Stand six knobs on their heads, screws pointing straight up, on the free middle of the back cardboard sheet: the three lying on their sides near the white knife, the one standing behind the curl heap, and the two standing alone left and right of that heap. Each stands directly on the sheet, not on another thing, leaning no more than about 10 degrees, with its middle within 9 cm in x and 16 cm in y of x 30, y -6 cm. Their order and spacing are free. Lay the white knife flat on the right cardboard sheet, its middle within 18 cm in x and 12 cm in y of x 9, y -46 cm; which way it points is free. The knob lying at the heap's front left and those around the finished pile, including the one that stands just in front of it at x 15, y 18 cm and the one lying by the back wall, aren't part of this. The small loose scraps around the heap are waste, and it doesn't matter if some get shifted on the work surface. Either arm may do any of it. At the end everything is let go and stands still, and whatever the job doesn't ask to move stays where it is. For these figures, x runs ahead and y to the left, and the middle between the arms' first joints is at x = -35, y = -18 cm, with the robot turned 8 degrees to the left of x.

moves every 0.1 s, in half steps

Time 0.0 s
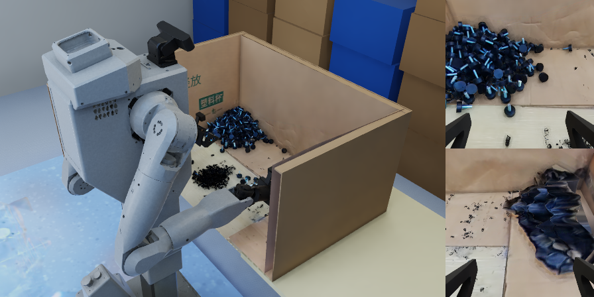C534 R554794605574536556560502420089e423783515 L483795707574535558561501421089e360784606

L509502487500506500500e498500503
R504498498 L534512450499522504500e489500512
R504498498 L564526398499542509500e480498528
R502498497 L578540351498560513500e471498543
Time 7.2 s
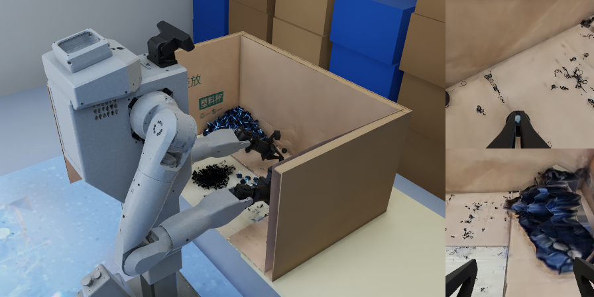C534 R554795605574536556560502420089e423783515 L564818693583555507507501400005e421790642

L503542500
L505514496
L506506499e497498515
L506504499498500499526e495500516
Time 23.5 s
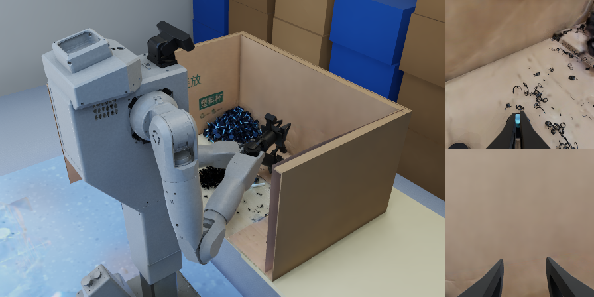C534 R561752663566482573574501433039e472792533 L572822677589544507508501400004e419790646

R500504500 L501524498
L502514501
L503510500500500500526
L501508498500500503526
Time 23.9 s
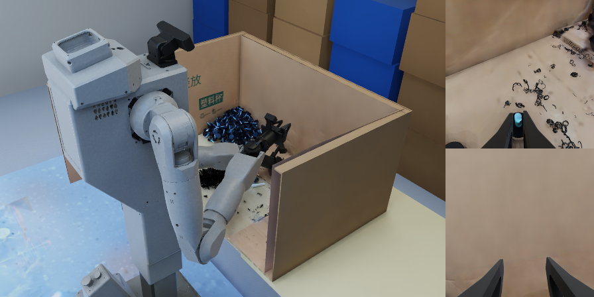C534 R561752663566482573574501433039e472792533 L573824678590543508508501400010e419790645

L500506497499500502520
hold
hold
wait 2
L494480498
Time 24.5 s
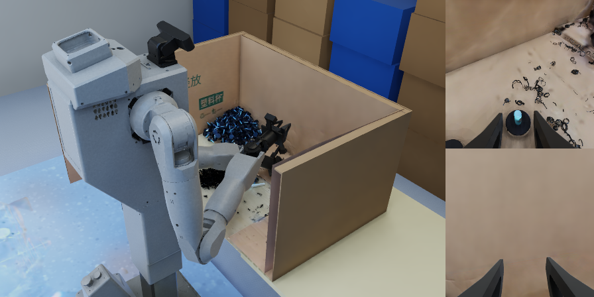C534 R561752663566482573574501433039e472792533 L572824677589544507508500400029e419790645

L487464498
L488462499
L486472502
L484482505
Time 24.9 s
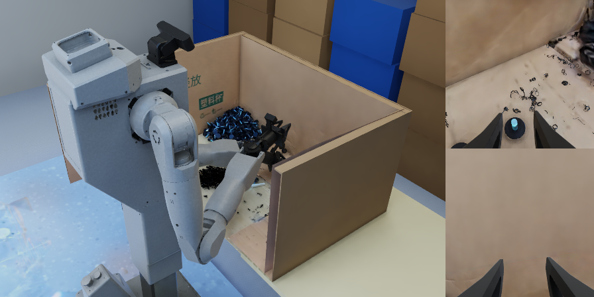C534 R561752663566482573574501433039e472792533 L571817677590543507508500400029e417790645

L482486504
L489484502
L492484501
L492486501
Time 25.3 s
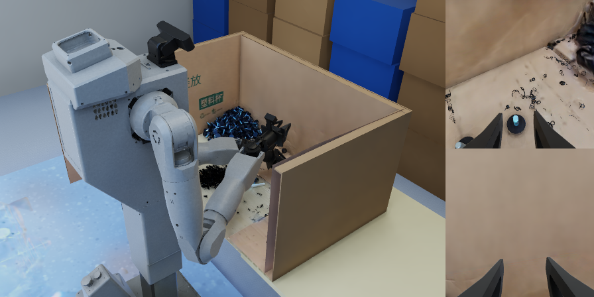C534 R561752663566482573574501433039e472792533 L570814676590544507508500400029e415791645

L490488503
L490488503
L492492501
L494498501
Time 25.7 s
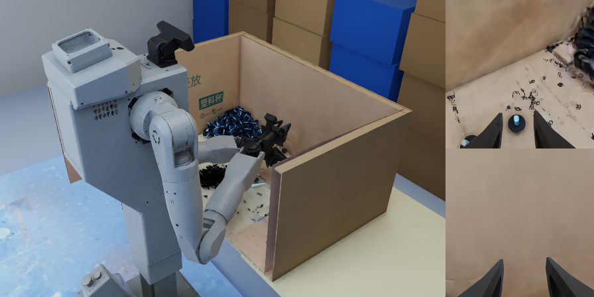C534 R561752663566482573574501433039e472792533 L569811676590543507508500400029e414791645

L496502502
L496504502
L496504502
L496504502
L496502502
hold
